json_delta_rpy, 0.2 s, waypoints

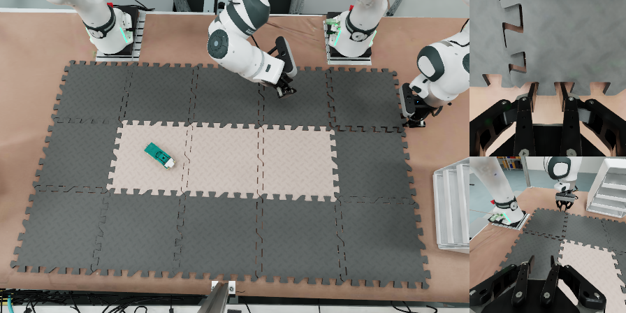R 333 217 213, -15 65 -74, 98 22 0, 42. L 361 708 18, 1 1 -100, -100 1 -1, 35. Camera 872 45 1041, -32 -2 -95, -2 100 -1

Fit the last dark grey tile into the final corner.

{"right": {"position": {"x": -0.3, "y": -0.3, "z": 0.1}}, "left": {"position": {"x": 1.7, "y": -6.9, "z": -1.0}, "rotation": {"roll": 0.3, "pitch": -0.6, "yaw": -0.2}, "grip": 0.41}}
